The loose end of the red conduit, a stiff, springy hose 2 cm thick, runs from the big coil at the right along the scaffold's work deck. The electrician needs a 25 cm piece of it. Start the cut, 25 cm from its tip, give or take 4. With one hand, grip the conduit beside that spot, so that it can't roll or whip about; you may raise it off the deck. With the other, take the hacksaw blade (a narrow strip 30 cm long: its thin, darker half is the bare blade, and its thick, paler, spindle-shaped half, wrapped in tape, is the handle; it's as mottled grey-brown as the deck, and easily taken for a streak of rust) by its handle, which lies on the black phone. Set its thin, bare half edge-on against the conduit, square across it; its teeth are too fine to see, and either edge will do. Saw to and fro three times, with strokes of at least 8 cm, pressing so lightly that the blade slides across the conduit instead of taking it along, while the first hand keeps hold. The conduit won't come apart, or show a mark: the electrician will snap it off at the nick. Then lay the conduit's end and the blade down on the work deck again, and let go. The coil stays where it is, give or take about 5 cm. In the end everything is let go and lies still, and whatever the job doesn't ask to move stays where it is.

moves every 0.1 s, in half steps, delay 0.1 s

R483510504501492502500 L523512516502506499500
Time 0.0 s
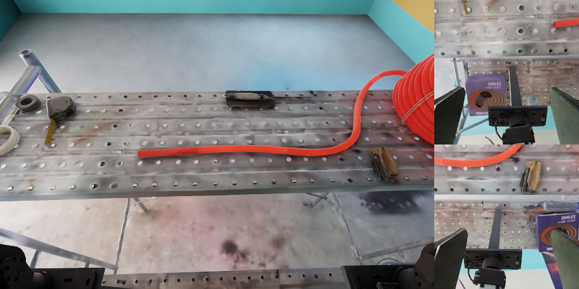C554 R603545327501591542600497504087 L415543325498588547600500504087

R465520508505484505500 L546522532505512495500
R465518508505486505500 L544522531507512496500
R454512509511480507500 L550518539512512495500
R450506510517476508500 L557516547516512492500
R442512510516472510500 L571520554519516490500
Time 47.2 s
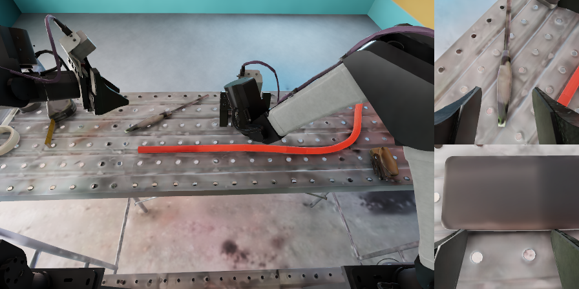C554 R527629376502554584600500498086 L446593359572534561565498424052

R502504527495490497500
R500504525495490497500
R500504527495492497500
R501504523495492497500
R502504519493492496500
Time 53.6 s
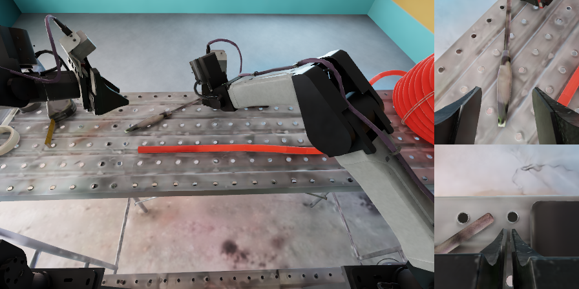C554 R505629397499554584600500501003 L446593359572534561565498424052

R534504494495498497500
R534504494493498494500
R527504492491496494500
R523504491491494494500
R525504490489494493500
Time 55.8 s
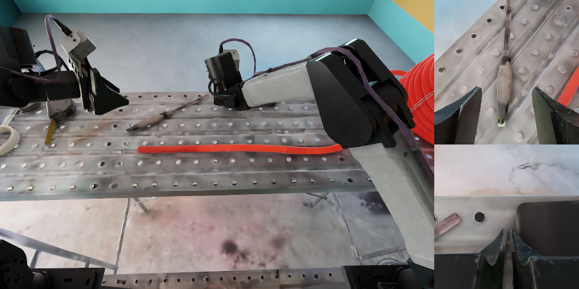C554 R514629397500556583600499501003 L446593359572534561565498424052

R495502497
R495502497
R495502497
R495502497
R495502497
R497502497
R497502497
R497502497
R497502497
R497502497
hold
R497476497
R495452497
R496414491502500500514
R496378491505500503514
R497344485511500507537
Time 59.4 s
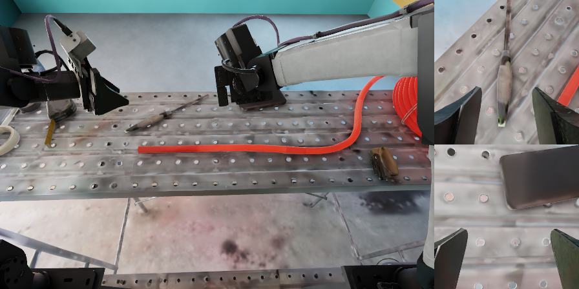C554 R526611375506569572599487505086 L446593359572534561565498424052

R473376537538506528500
R473376533538506528500
R473372533538506528500
R467370541540506528500
R464372545540506528500
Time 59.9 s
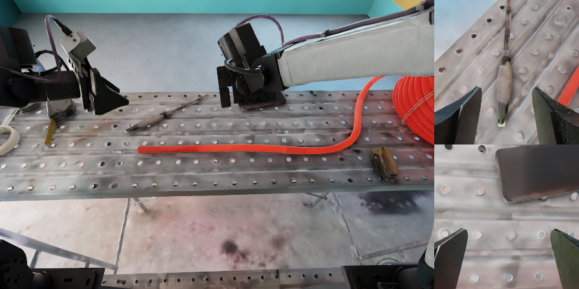C554 R528610372506570571599486505086 L446593359572534561565498424052

R464378547538506528500
R466382547538506528500
R466382547538506528500
R466382547538506528500
R466390547537506526500
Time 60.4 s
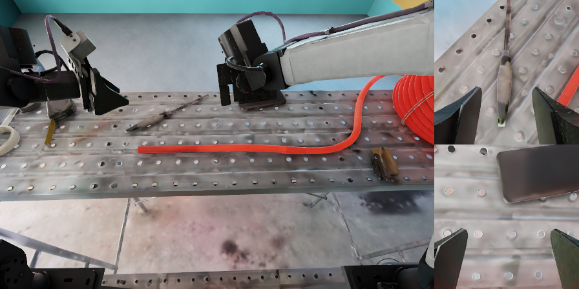C554 R527606372505568573599488505086 L446593359572534561565498424052

R468408546534506523500
R471434542528504519500
R477456534521504515500
R482470524516502512500
R485476519512500509500
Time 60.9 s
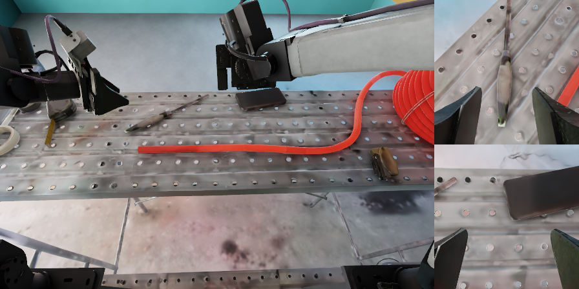C554 R524597377502560580600495501086 L446593359572534561565498424052

R488486514507500506500
R492494506
R495500503
R500508500
R501512496
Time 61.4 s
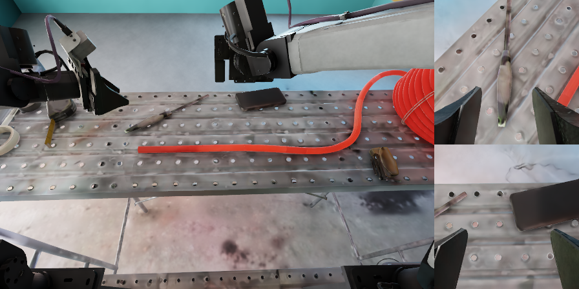C554 R523593379500556583600498501086 L446593359572534561565498424052

R501512496
R501512496
R503512497
R502510499
R502512499
R502510499
R529516509498500500490
R557522520498500500490
R557522520498498500493
R573522528498496500483
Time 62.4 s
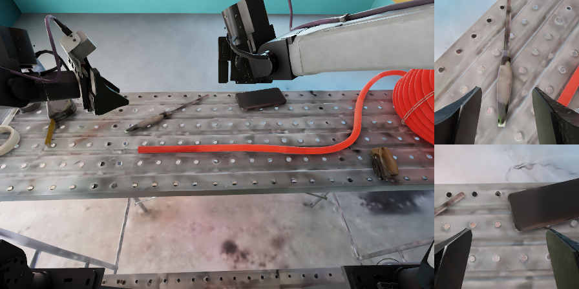C554 R527597380503557582600498499077 L446593359572534561565498424052

R570508532502492500483
R572506534502490500489
R550494523503490503500
R549490526505490503481
R551494527505488503481
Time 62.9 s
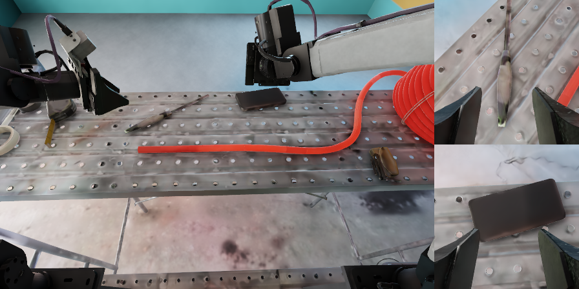C554 R542602386505559581600497496054 L446593359572534561565498424052

R563502530505488503488
R553498525506490501500
R553504527506488501478
R549510528506486501478
R558524531504486501486
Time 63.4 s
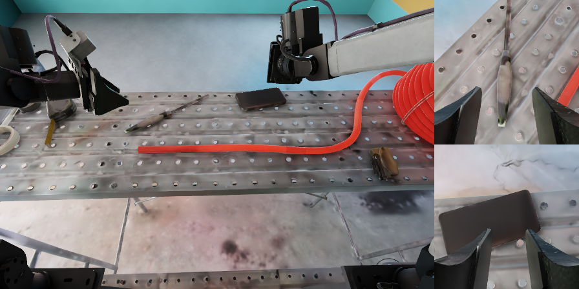C554 R553604392503558582600499497021 L446593359572534561565498424052

R548524522502488500500
R546542524500490500486
R542564523499488498486
R549584526497486497492
R541574516495488497500
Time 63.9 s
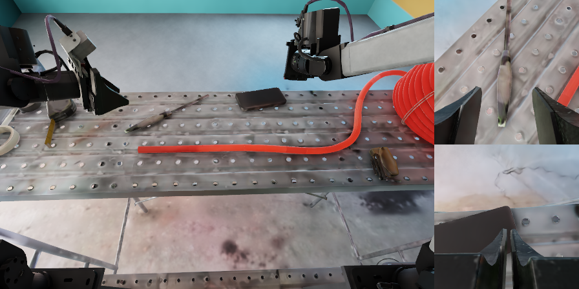C554 R564607398503555583600500497003 L446593359572534561565498424052

R536574513496490499500
R519570513498488500500
R515576514500488500500
R518578509499488498500
R519558507499490498500
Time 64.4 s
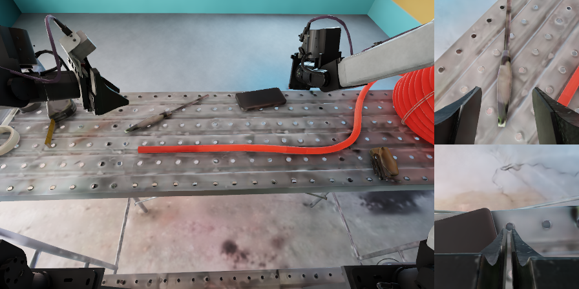C554 R570619401503557582600499497003 L446593359572534561565498424052

R511546505500490498500
R505542503500490500500
R502546500500490500500
R502546499498490500500
R504542499498492500500
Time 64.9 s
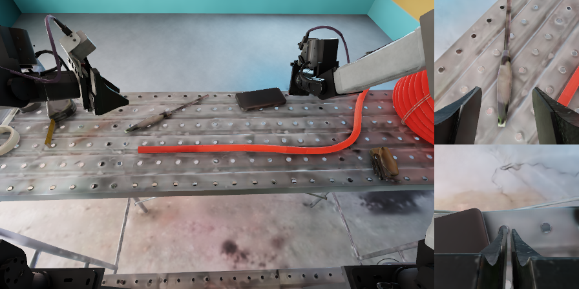C554 R571624402502557582600499498003 L446593359572534561565498424052

R505542497498492500500
R506542499499492498500
R507538498499492498500
R507532498498492500500
R505524497500492500500
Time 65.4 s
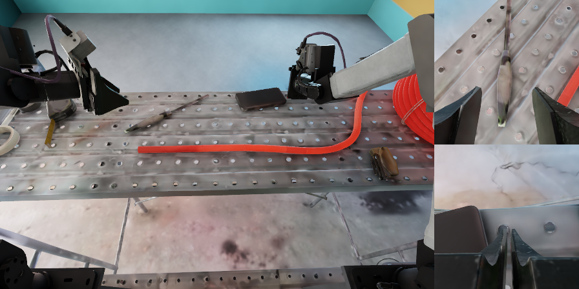C554 R571627403502557582600499498003 L446593359572534561565498424052

R505522497500492500500
R505524497498492500500
R503526495498492500500
R504526493496494499500
R502520492
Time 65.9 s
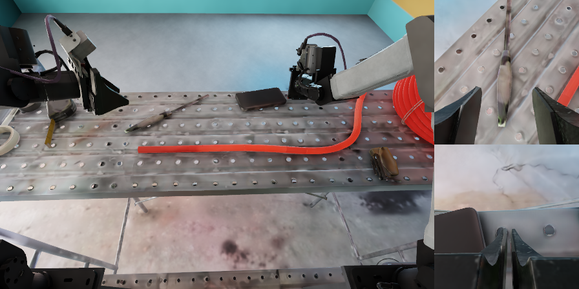C554 R572628403501556583600499500003 L446593359572534561565498424052

R499510494
R499504498
R500504498
R500504498
R502502499
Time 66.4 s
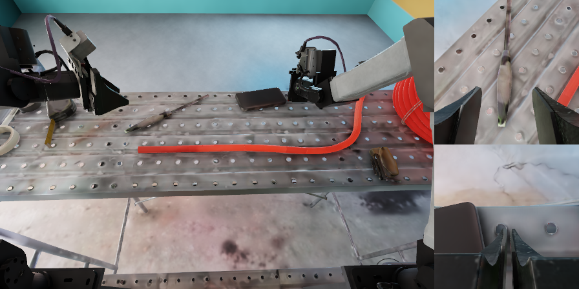C554 R571629403499557582600499501003 L446593359572534561565498424052

R500502498
R500502498
R502502499
R502502499
R502504499
R500502498
R492502492
R482502487
R471502483
R468502478
R459504474
R454504470
R454504468
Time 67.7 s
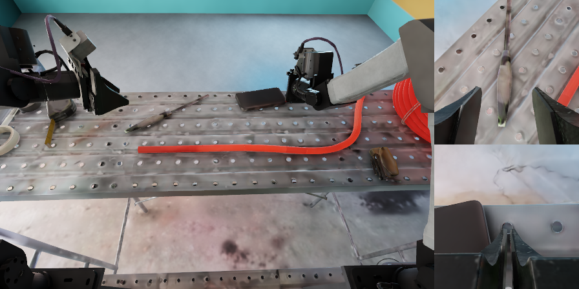C554 R568629402500555584600498502003 L446593359572534561565498424052

R457504467494502501500
R464504469494502501500
R466504469491500502500
R467504467491500502500
R467504467491500502500
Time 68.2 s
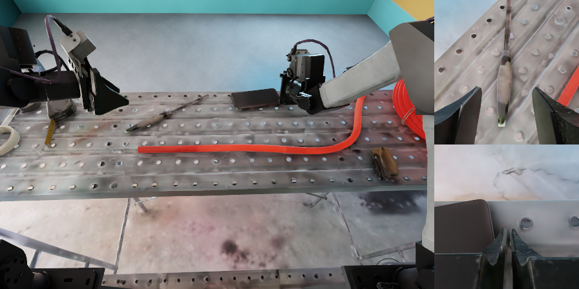C554 R564629400500553585600498501003 L446593359572534561565498424052

R469504468489500502500
R469504468489500502500
R469504468489500502500
R469504466489500502500
R471504468489498502500
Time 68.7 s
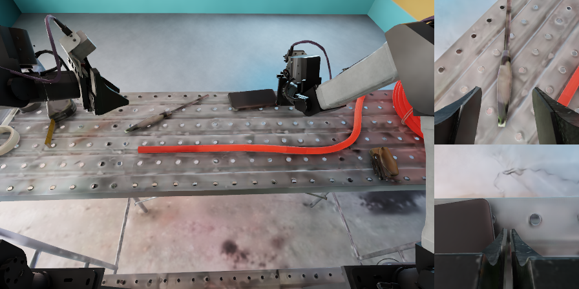C554 R562629399501553585600498501003 L446593359572534561565498424052

R477504470489498502500
R480504472489500502500
R482504473489500502500
R482504473489500502500
R482504473489498502500
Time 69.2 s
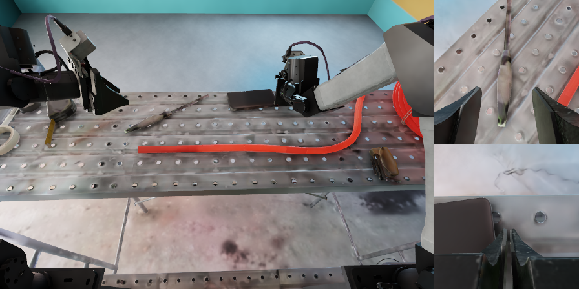C554 R560629398501553585600498500003 L446593359572534561565498424052

R485504476489498502500
R492504484492500500500
R500504492
R503502497
R504502499
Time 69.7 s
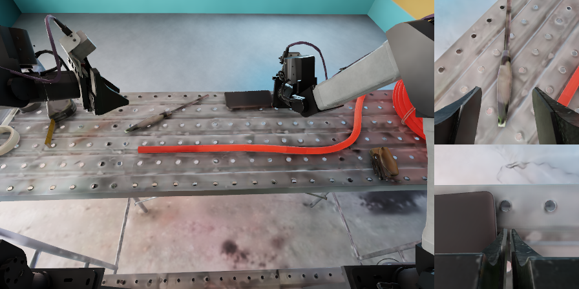C554 R558629395500556583600499501003 L446593359572534561565498424052

hold
hold
R516488502
R529476501
R545456501
R557436504
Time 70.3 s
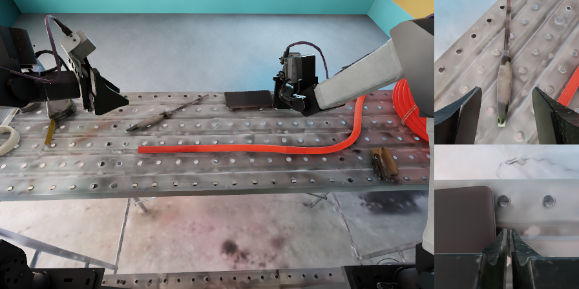C554 R559629393500560580600498501003 L446593359572534561565498424052

R561412511508500500500
R557388518514498501500
R541372518518496502533
R532368514518494500533
R527372507516494500540
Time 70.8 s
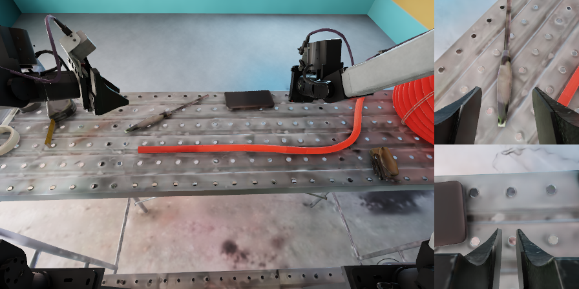C554 R569617390501562578600499499035 L446593359572534561565498424052

R525378500515496499530
R522386495515496499540
R518392492513496499530
R514418501513496497517
R512442511513498497500
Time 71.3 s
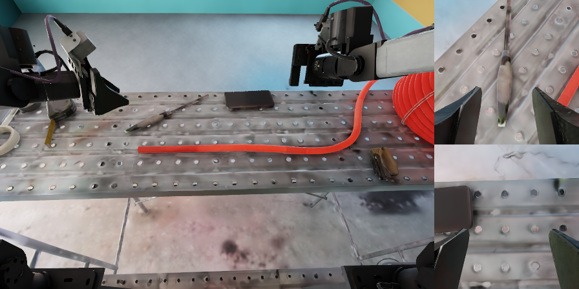C554 R572601385500562578600500500086 L446593359572534561565498424052

R509458521515498497500
R510460525516498500500
R509456529518498500500
R507456531518498500500
R507456529518498500500
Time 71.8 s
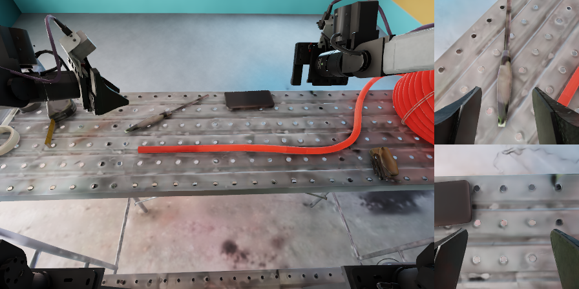C554 R573601384500564577600499501086 L446593359572534561565498424052

R502456527518498500500
R498458526518498502500
R495464521516500502500
R496472516512500503500
R498484510506500501500
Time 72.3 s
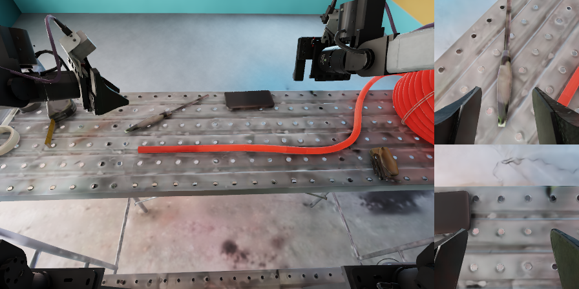C554 R573597387500558581600499502086 L446593359572534561565498424052

R499492506
R499496504
hold
hold
R500506498
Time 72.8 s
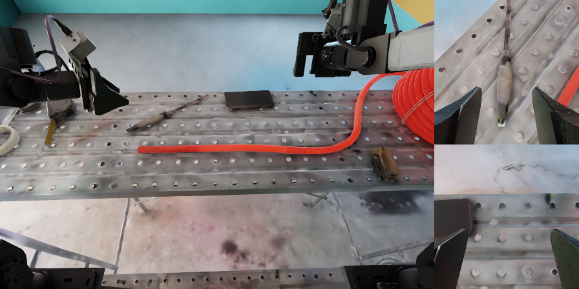C554 R573595389499556583600499502086 L446593359572534561565498424052

R501508496
R501506496
R501506496
R501506496
R500506498
R500506498
R501506496
R500506498
R500506498
R500506498
R500504498
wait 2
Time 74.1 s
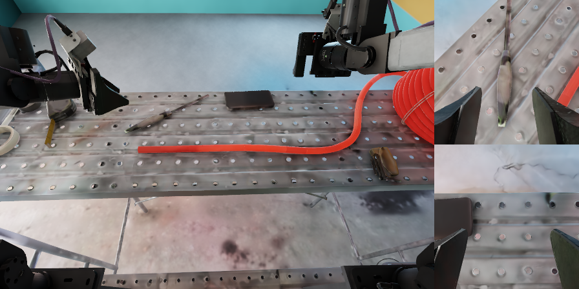C554 R573596388499557582600499502086 L446593359572534561565498424052

hold
hold
hold
